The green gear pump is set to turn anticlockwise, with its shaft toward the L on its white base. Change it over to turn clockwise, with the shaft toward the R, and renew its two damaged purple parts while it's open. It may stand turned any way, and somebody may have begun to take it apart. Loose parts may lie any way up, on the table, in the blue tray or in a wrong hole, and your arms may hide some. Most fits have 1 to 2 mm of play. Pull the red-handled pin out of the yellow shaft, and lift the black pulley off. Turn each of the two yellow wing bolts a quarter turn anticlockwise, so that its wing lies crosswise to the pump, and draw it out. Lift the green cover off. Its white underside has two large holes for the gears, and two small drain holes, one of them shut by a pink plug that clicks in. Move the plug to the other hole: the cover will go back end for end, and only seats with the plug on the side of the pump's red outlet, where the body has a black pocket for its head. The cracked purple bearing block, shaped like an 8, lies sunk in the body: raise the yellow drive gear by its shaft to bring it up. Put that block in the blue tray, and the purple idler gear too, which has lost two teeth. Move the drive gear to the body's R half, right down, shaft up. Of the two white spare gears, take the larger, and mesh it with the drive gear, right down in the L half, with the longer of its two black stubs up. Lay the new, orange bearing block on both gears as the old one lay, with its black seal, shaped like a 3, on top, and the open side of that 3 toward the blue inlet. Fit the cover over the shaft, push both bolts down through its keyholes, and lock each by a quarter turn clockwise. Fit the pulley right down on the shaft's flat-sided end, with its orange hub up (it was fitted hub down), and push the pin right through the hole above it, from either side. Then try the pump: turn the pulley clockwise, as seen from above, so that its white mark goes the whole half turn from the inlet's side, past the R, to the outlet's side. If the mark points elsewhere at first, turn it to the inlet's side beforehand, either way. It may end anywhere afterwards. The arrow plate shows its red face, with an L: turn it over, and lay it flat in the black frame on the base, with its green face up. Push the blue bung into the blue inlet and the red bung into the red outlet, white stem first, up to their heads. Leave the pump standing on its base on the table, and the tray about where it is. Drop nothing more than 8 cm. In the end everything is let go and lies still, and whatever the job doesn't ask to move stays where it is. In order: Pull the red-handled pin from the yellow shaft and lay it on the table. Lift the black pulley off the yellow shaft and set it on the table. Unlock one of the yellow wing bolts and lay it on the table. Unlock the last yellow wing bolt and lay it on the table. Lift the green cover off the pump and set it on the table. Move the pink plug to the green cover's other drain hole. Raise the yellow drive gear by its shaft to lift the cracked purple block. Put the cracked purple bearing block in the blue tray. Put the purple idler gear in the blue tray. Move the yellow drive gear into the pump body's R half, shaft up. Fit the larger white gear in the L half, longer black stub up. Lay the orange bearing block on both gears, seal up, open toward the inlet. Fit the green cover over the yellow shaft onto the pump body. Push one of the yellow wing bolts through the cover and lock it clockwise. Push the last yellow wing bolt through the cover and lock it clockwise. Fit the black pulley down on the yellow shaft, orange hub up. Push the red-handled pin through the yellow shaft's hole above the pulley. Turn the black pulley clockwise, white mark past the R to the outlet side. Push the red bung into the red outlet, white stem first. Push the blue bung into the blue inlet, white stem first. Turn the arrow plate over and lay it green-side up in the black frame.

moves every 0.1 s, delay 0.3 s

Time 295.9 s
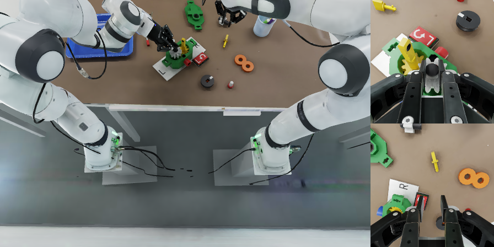C572 R550704432498600502584503447031e605610327 L495724414570570489484501401020e407612333

L499500498
L499500498
L499500498
L499500498
L499500498
L499500498
L499500498
L499500498
L499500498
L499500498
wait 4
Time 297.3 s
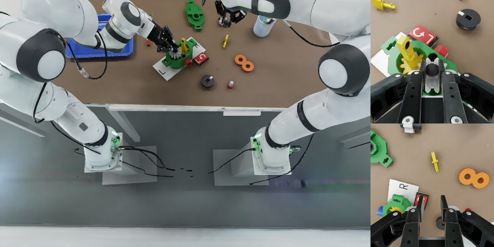C572 R550704432498600502584503447031e605610327 L495725414570571489484500401020e407612334

hold
L500499500
L500500500
L500502499
L500503499
L500505499
L500506500
L500505501
L501504501
